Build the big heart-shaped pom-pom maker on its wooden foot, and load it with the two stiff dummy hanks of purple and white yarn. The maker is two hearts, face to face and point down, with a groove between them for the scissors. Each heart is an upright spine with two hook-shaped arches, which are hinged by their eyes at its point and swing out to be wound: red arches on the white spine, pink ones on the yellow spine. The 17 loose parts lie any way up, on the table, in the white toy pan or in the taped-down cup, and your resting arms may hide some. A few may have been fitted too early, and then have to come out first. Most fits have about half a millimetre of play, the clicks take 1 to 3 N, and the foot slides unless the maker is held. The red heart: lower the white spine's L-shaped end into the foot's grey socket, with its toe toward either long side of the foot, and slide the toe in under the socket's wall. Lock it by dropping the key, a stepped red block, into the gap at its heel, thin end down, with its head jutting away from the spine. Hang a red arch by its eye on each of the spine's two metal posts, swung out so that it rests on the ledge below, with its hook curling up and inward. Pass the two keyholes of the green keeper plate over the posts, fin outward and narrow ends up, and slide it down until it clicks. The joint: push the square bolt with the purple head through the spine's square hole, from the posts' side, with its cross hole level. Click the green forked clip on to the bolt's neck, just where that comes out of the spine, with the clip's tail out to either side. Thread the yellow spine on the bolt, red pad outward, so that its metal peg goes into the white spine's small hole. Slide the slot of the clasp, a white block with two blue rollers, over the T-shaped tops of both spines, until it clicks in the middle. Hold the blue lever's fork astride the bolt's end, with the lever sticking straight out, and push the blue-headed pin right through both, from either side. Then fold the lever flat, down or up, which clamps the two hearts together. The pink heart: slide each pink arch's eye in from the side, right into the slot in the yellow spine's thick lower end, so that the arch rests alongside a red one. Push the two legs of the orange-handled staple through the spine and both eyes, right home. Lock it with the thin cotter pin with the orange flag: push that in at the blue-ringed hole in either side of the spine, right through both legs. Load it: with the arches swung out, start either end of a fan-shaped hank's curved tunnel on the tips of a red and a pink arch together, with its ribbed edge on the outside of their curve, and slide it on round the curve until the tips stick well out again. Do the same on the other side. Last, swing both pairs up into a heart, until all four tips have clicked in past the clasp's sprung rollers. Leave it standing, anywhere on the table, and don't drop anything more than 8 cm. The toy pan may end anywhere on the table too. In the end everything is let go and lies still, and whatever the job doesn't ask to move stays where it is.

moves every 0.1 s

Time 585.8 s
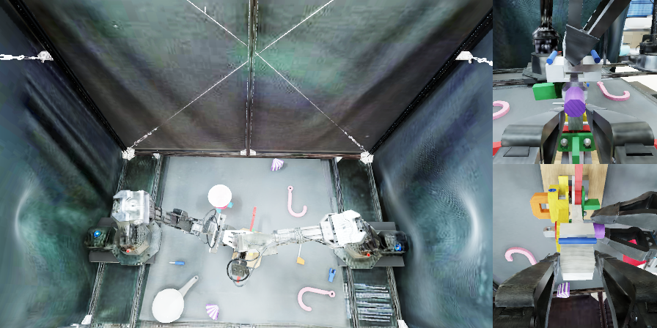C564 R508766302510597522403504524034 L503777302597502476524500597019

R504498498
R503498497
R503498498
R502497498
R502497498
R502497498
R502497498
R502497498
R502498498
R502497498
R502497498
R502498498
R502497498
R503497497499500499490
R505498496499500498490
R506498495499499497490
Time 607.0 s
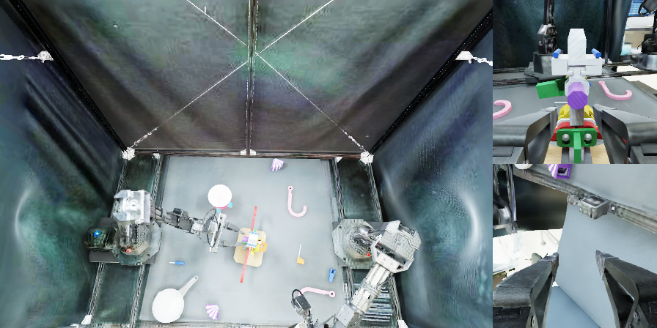C564 R528770224430571498570570515037 L503778303597503476524499597035

R523535516508509489500
R524534517508509489500
R524533516509509489500
R516525511507505493500
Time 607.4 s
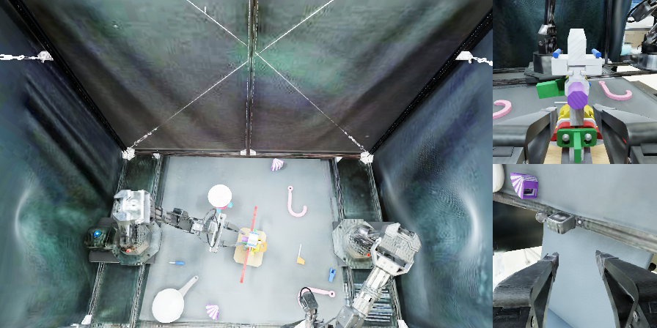C564 R535778229439578510579560511037 L503778303597503476524499597035

R514521509506504494500
R513519509506504494500
R513520510507504494500
R512518508506503495500
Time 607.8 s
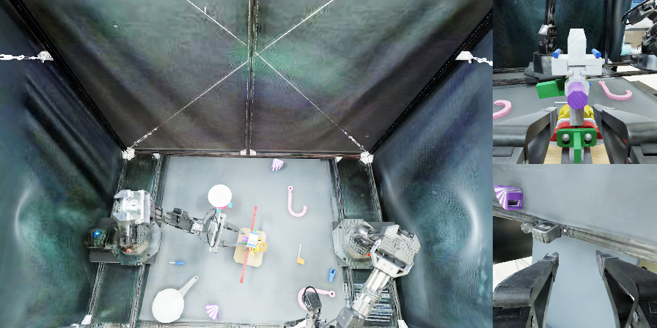C564 R539781231444581516583555508037 L503778303597503476524499597035

R510516506505502496500
R510516506505501497500
R509515506505501497500
R508515506505501496500
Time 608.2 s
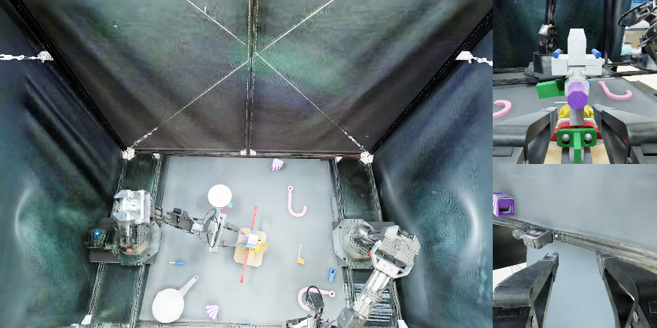C564 R542783233447583519585553507037 L503778303597503476524499597035

R508514506505501496500
R507513505504501497500
R504511504504500498500
R503510503504499499500
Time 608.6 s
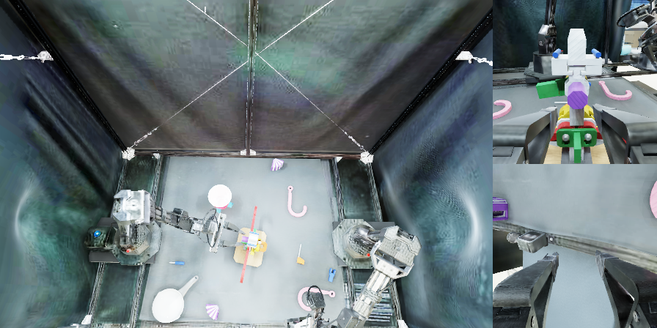C564 R543784234449583521586551506037 L503778303597503476524499597035

R502510502504499499500
R502509502504499499500
R502508502503499499500
R502508502503499499500
R502509502503499499500
R502508502503499499500
R501507502503499499500
R502509502503499499500
R502508502503499499500
R501507502503499499500
R501507502503499499500
R501508502503499499500
R501507501503499499500
R502509502503499499500
R501507501503499499500
R512515509506503495500
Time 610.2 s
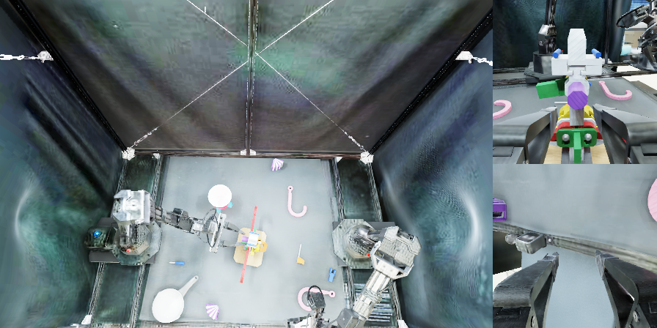C564 R543785234449584521586551506037 L503778303597503476524499597035

R524522516509507491500
R526524518510507491500
R530524519511508490500
R533525522512509488500
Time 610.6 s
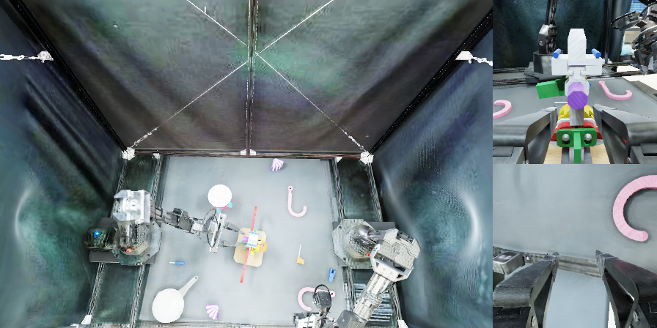C564 R553790240462586533591541500037 L503778303597503476524499597035

R529522520511507489500
R531521521512508489500
R534521522514509489500
R530518519512507490500
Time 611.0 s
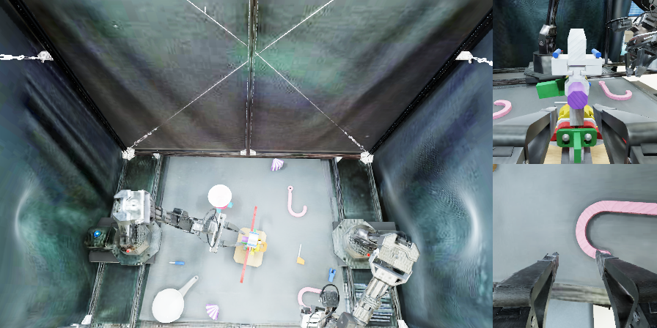C564 R563795246476586546595530494037 L503778303597503476524499597035

R531517520513507489500
R534516523514509488500
R528514520512507490500
R530513520514507489500
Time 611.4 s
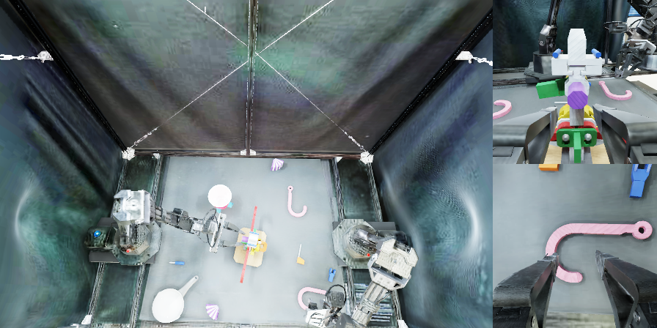C564 R572798251491582557597520487037 L503778303597503476524499597035

R533513521515508488500
R527511517513506490500
R525510516512506491500
R524509516512506491500
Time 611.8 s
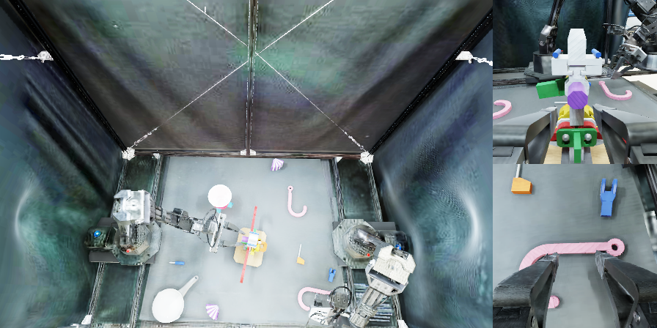C564 R581800256505575566598511481037 L503778303597503476524499597035

R523509516512506491500
R518508513510504493500
R516508512509504493500
R514508511508504493500
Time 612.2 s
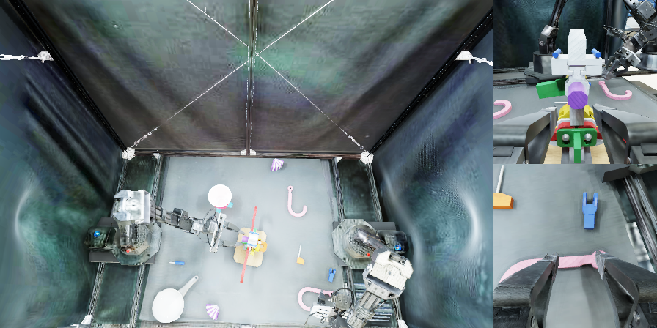C564 R586802258514569571597505476037 L503778303597503476524499597035

R513508511508504494500
R512507511508503494500
R510507511508503495500
R510506511508503494500
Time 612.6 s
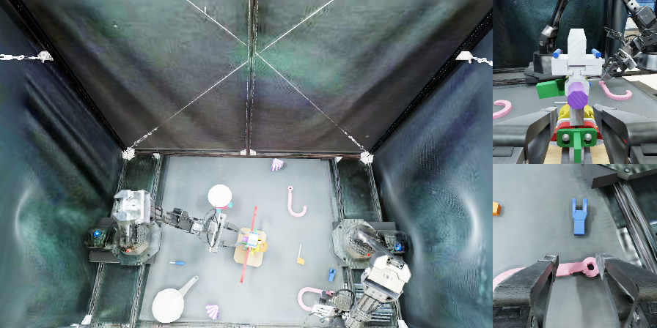C564 R589803260520564574596502473037 L503778303597503476524499597035

R509506510507504495500
R506505509506503496500
R504504507504502497500
R503503507504501498500
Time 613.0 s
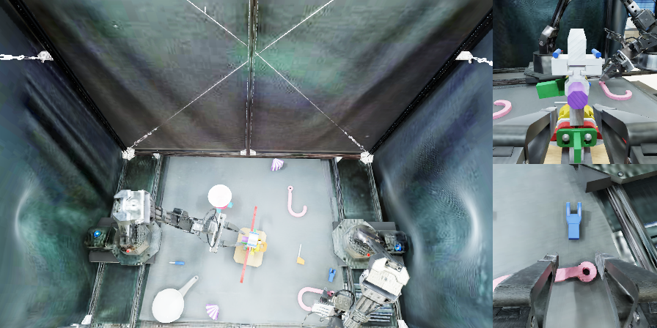C564 R591804260523562575596500471037 L503778303597503476524499597035

R502503507504501498500
R502503506504501499500
R502503506504501499500
R502503506504501498500
R502503506503500498500
R502503506503500498500
R501503506503500499500
R501503506503500499500
R502502506503500498500
R502502506503500498500
R502502506503500498500
R502502506503500499500
R502502506503500499500
R504506516
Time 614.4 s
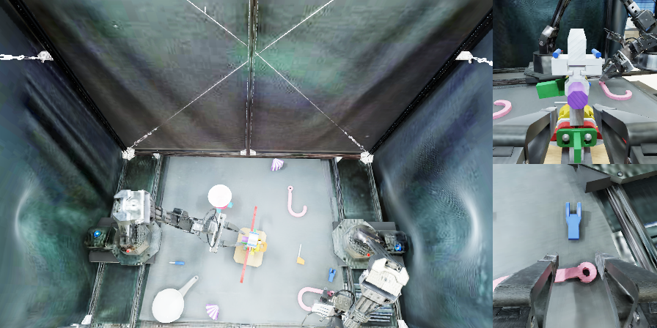C564 R591804261523561576596500471037 L503778303597503476524499597035

R504509522502500500500
R504510525
R503507521501501500500
R504506518
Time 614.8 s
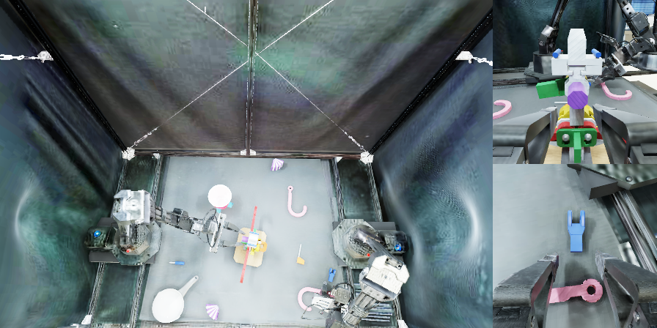C564 R592807266523562575596500471037 L503778303597503476524499597035

R504507516
R503506514
R503506514
R503506513
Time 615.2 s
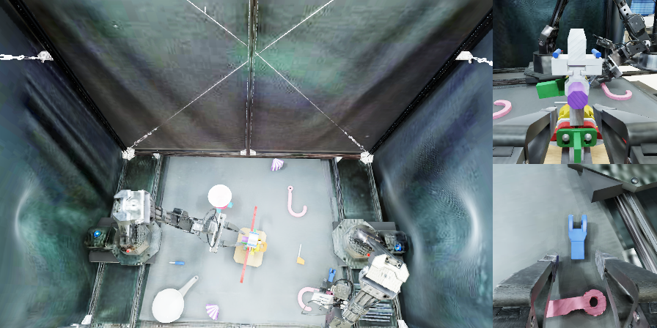C564 R592809269523563574596500470037 L503778303597503476524499597035

R504506514503500499500
R504505514503500499500
R503504511503500499500
R503503509503501499500
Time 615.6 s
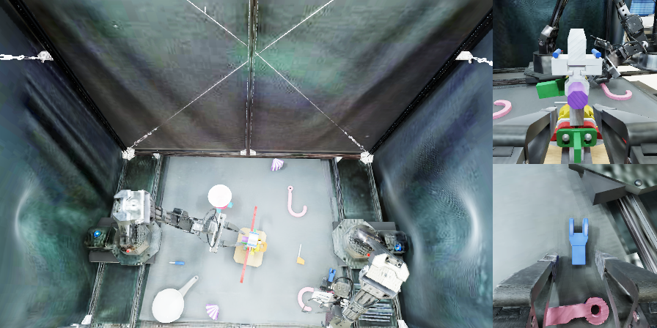C564 R593810270522563574596501471037 L503778303597503476524499597035

R503503509503501499500
R503503509503501499500
R503503509503501498500
R503503509503500498500
R503503509503500498500
R503503509503500498500
R503503508503501499500
R503503508503501499500
R503503508503501498500
R503503508503500498500
R503503508503500498500
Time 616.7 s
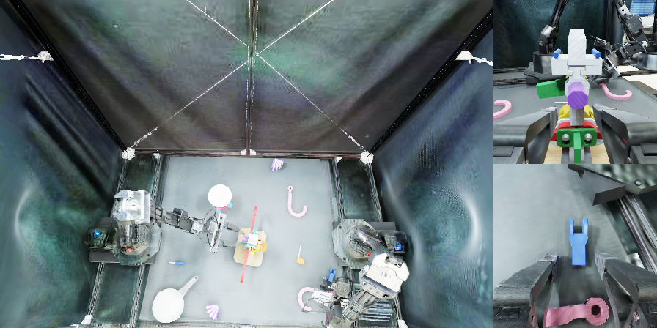C564 R593810270522563574596501470037 L503778303597503476524499597035

R503503508503500498464
R503503508503500498464
R504503508503501498478
R504503508503501498487
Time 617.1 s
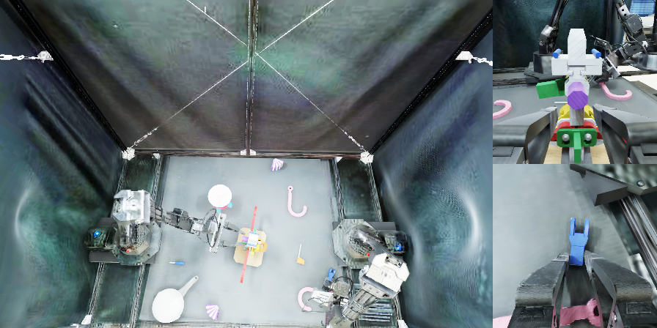C564 R592810271522563575596502471014 L503778303597503476524499597035

R504503507503501498487
R504503506503500498487
R504503506503500498490
R504503507503500498490
R503503506503500498490
R504503507503500498490
R503503506503500498490
R503503506502500498490
R504503507503500498490
R503503506503500498490
R503503506503500498490
R503503506502500498490
R503503507502500498490
R503503506503500498490
R503503506503500498490
R503503506502500498490
R503503506
R504503506503500498490 L485501503
R503503506502500498490 L470500507
R503503506502500498490 L475499507
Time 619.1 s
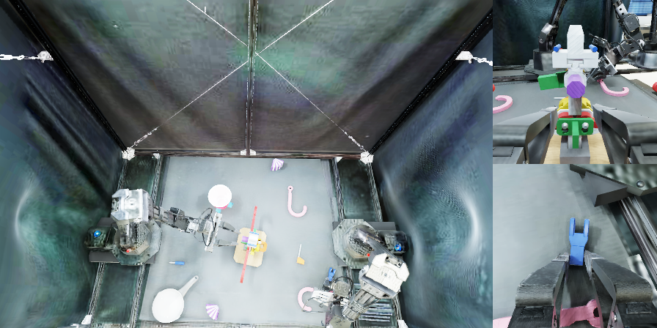C564 R592810271522563575596502471014 L498779304597503476524500597035

R503503506503500498490 L479490506500500501507
R503503506502500498490 L477484504500501503507
R503503506 L484489506502498510500
R503503506503500498490 L493498507504496516500
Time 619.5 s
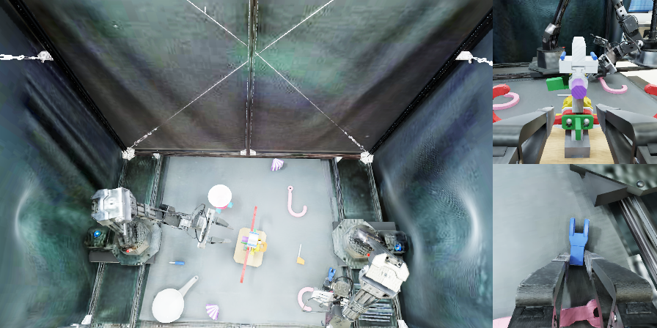C564 R592810271522563575596502471014 L492774307597510478522501598041

R503503506502500498490 L498508506505494519500
R503503506503500498490 L500512505504493520500
R503503506503500498490 L501514504503493520500
R503503506502500498490 L501514504503493520500
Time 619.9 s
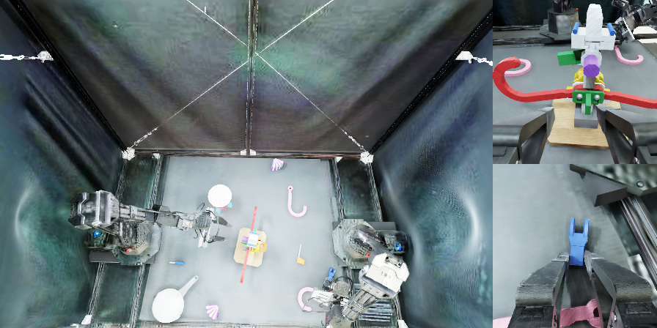C564 R592810271522563575596502471014 L491780309593535487513500599041

R503503506 L498513503503493519500
R503503506 L495514501502493519500
R503503506503500498490 L492513498501494519500
R503503506503500498490 L491512497501494519500
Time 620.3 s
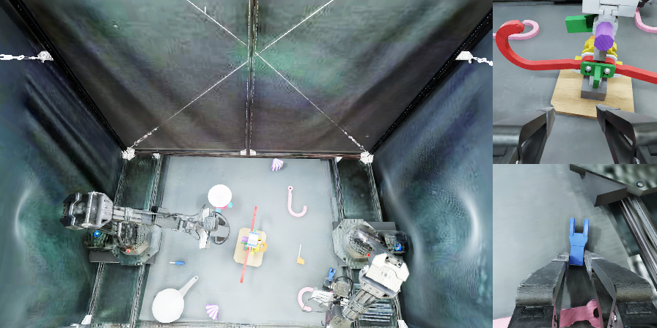C564 R593810271522563575596502471014 L487786311582558497504500600041

R503503506502500498490 L488511495501495520500
R503503506503501498490 L485511491500495520500
R503503506 L482510489500496520500
R503503506 L480508488501497520500
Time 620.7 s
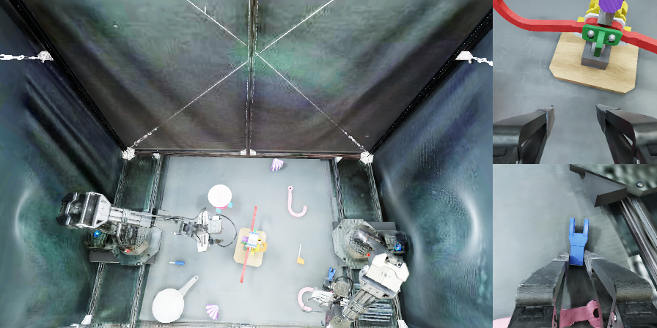C564 R593810271522562575596502471014 L482790309567575501497501600041

R503503506 L478506485501498520500
R503503505 L476505483500499520500
R503503505 L474504481500500521500
R503503506 L472502481500500521500
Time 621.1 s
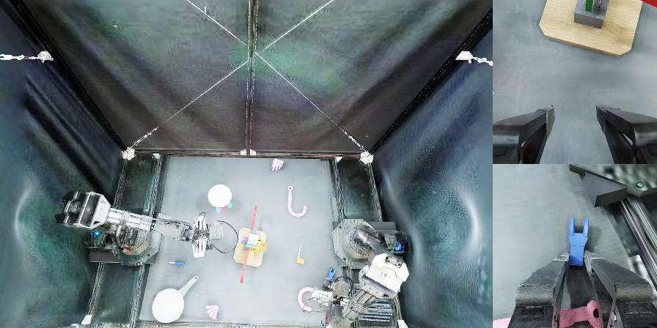C564 R593810271522562575596502471014 L471794304542591503494499600041

R503503506 L471500479500501521500
R503503506 L470499478499502521500
R503503506 L468498478499503521500
R503503505 L467498477499504521500
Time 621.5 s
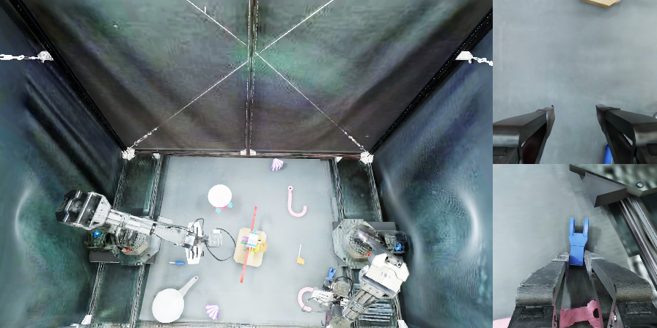C564 R593810271522562575596502471014 L459794297517598502495499600041

R503503505 L467497477500504522500
R503503506 L469496478500505521500
R503503506 L480496484500504514500
R503503506 L483497486500504512500
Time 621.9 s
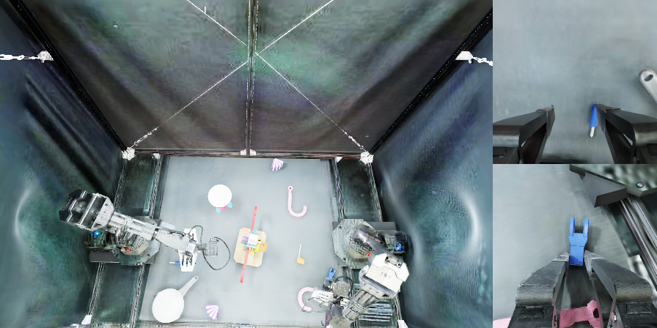C564 R593810271522562575596502471014 L449793291496600501499499600041

R503503506 L484496486500504512500
R503503505 L484497486500504512500
R502503505 L489498489500504509500
R502503504 L493502491500504508500
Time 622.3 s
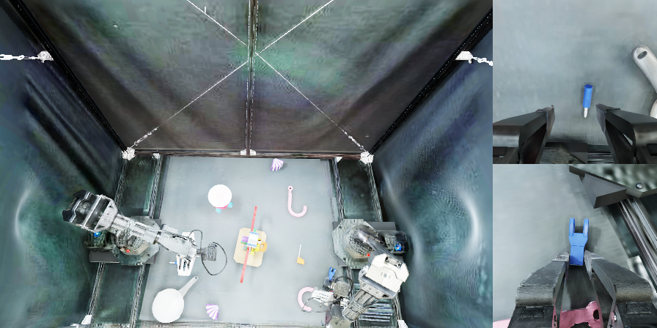C564 R593810271522562575596501470014 L444792288483599501502499600041

R502503504 L495504492500503507500
R502503504 L496505492500503507500
R502503504 L497505492500503506500
R502503504 L497505492500503506500
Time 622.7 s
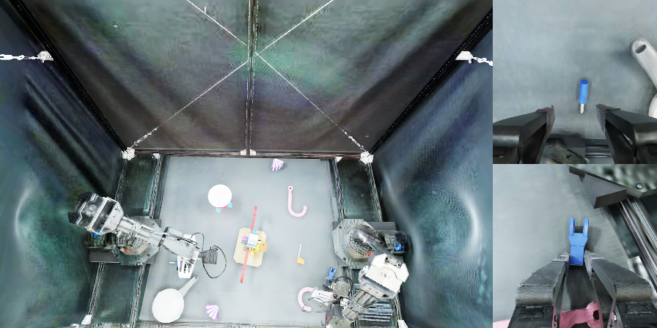C564 R593810271522562576596501470014 L442794286476597501503500600041

R502503505 L497506492500503505500
R502503504 L498504493500503504500
R502502504 L499502495500502503500
R502503504 L500500496
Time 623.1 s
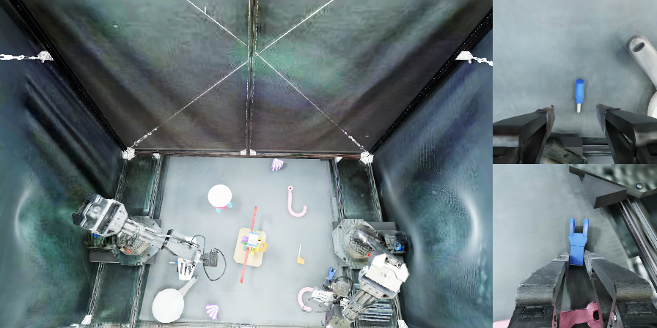C564 R593810271522562576596501470014 L442796285472596501504500600041

R502503504 L500499497
R502502505 L500499497
R502503504 L501499497
R502502504 L501499497
R502503504 L500499497
R502503504 L501499497
R502503504 L500499498
R502503504 L500499497
R502503504 L500499497
R502503504 L501499497
R502503504 L501499497
R502503505 L500499498
R502503504 L498508497
R502503505 L496517496
R502503504 L493522496
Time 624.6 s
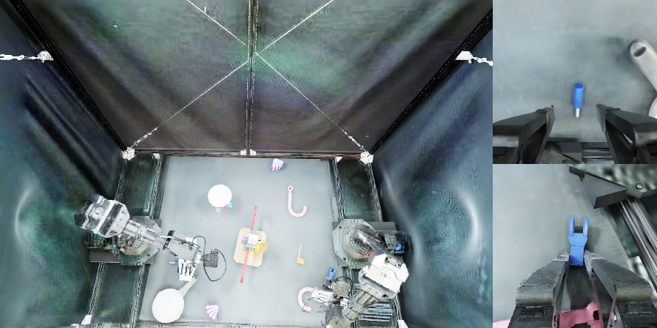C564 R593810272523562576596501470014 L442799284473596501504500600041

R502503504 L491521496
R502503504 L492517497
R502503504 L493514498
R502503504 L493512499
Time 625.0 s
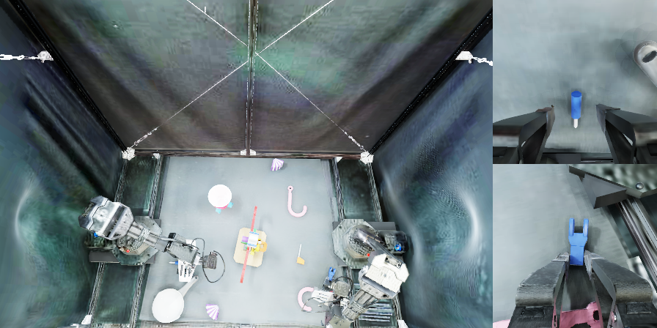C564 R593810272523562576596501470014 L440805284473596501505501600041

R502503504 L493511499
R502503504 L494511498
R502503504 L493510499
R502503504 L493509499
